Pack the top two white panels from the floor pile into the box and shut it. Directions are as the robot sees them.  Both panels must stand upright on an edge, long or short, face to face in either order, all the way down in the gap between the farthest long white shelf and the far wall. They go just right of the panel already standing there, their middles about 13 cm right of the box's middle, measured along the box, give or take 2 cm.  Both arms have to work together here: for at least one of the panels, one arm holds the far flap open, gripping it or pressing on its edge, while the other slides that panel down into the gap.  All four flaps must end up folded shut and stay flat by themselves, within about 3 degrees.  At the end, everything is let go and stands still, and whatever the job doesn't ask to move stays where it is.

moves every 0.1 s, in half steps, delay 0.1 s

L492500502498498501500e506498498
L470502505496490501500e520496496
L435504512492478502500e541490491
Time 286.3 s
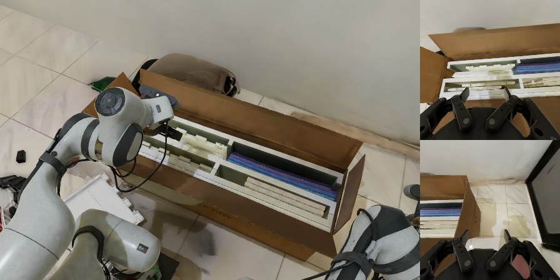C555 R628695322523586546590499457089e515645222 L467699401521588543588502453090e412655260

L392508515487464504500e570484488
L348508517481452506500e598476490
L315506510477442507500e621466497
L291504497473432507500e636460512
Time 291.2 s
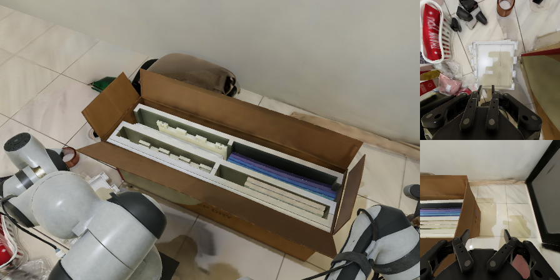C555 R628695322523586546590499457089e515645222 L378753362501600499572500570028e458634291

L502578499
L506582505
L508584512
L512592517
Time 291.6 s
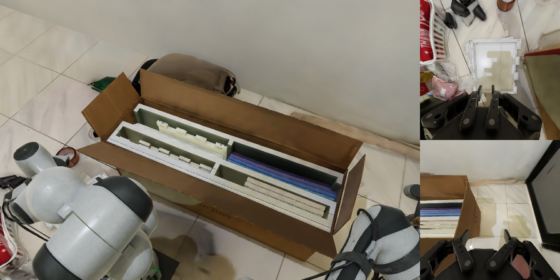C555 R628695322523586546590499457089e515645222 L378763362501600499572500569028e452631297

L520600525
L527604533
L532602540
L529576533
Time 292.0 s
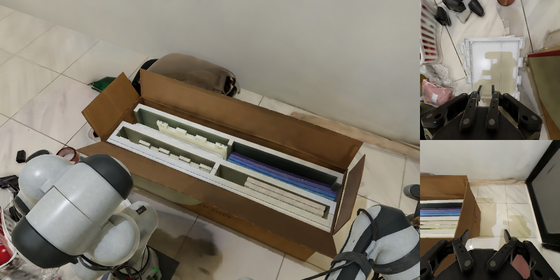C555 R628695322523586546590499457089e515645222 L379776365500600499572501569028e441628307

L529570533
L523560533504494499500
L520552536504494501500
L518548532504492501500
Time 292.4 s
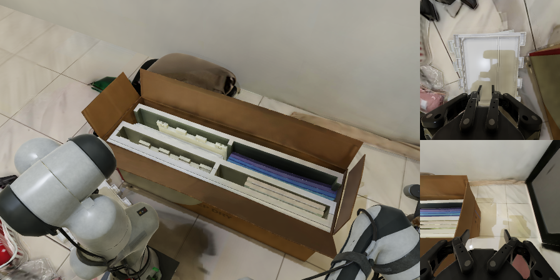C555 R628695322523586546590499457089e515645222 L382786368500600498573501568028e431628319

L517542528504492499500
L514532523504492499500
L512526519504494499500
L510520518504496501500
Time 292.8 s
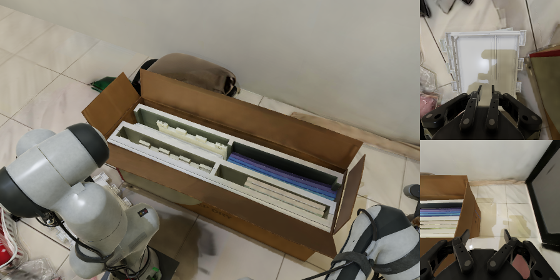C555 R628695322523586546590499457089e515645222 L384792371500600498572501569028e425630327

L509518516504496501500
L509518516
L511520515
L511520513
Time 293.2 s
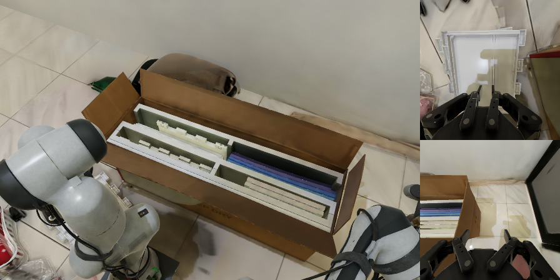C555 R628695322523586546590499457089e515645222 L385795372501600499572500570028e423631331

L507514510
L504508507
L502504506
L502500506
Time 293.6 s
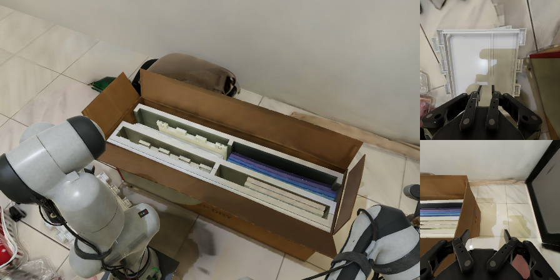C555 R628695322523586546590499457089e515645222 L385797373501600498572500570028e422632334

L504500505
L504500501
L506500498
L504500492
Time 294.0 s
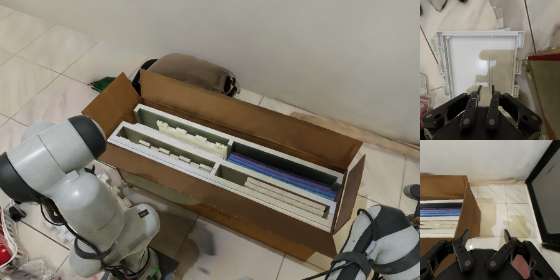C555 R628695322523586546590499457089e515645222 L385797375500600500571500570028e422632335

L501500491
L500500494
L499498496
hold
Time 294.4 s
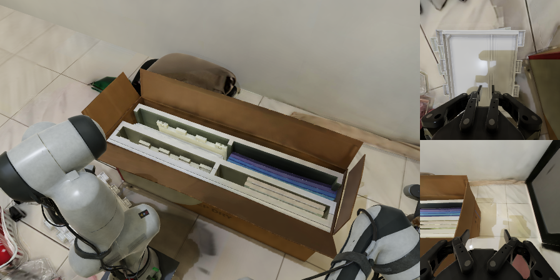C555 R628695322523586546590499457089e515645222 L386797374500600500571500571028e422632335

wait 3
L499502504
L498508507
L498510507
L499516509
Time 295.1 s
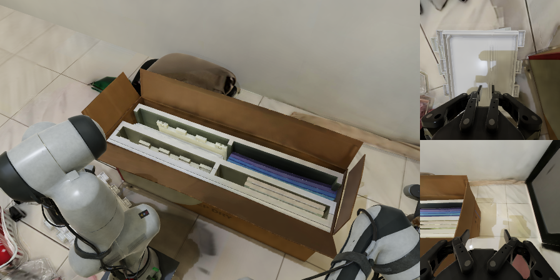C555 R628695322523586546590499457089e515645222 L385797374500600501571500571028e422632335

L499522511
L500524513
L499526515
L495526518498502501500
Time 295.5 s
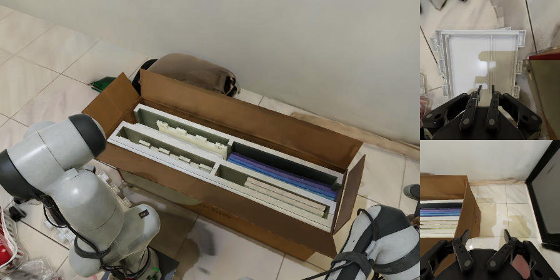C555 R628695322523586546590499457089e515645222 L386798374500600501571499571028e421633337

L493524519
L493526519
L493526519
L495526516
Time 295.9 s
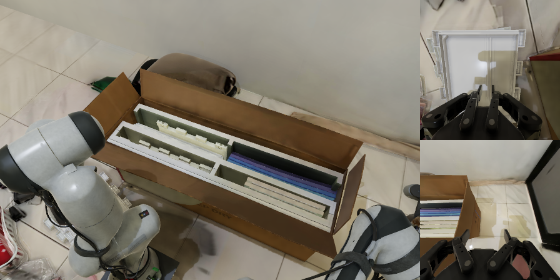C555 R628695322523586546590499457089e515645222 L385801375499600501571500570028e419634340

L497526518
L499528517
L499526515
L499528515
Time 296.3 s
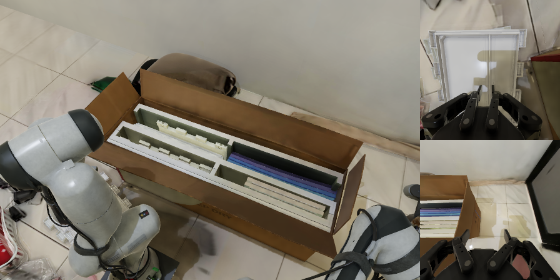C555 R628695322523586546590499457089e515645222 L385803376499600500572501569028e417636343

L498528513
L498528513
L498528513
L498530513
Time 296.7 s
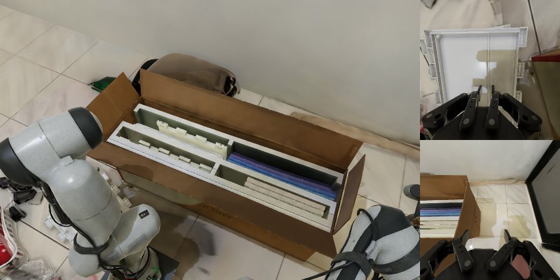C555 R628695322523586546590499457089e515645222 L386806377499600500572501569028e415637346

L497526511
L497524509
L497522509
L495522510
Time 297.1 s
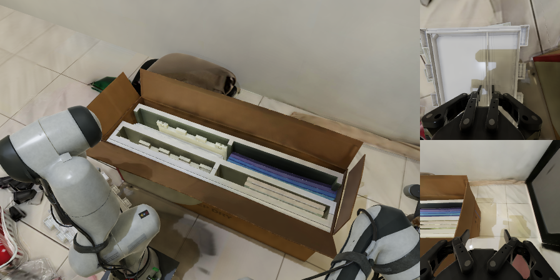C555 R628695322523586546590499457089e515645222 L386808377499600500572501569028e414639349

L497522509
L497522509
L497524509
L497524509
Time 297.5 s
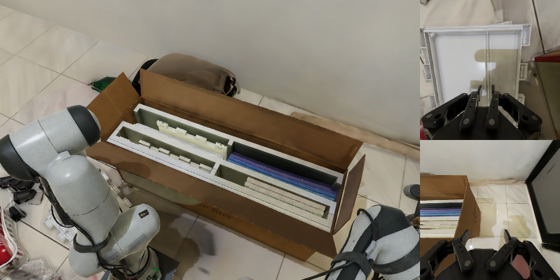C555 R628695322523586546590499457089e515645222 L385809377498600500572501569028e412640350

L499524511
L499524511
L499524511
L499522509
